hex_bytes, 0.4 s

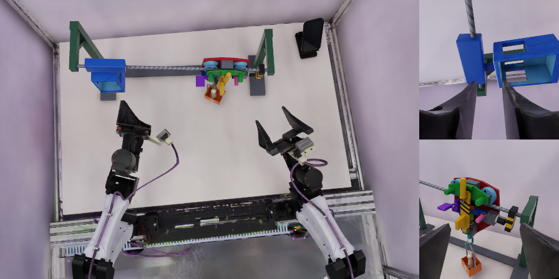R 192 1027 262, -44 -42 79, 87 0 49, 86. L -248 1056 304, 10 0 99, -17 98 2, 29. Camera 1391, 1 98 19, 100 -1 0

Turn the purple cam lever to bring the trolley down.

80080080080080080000A7FA7FE801800800800A66
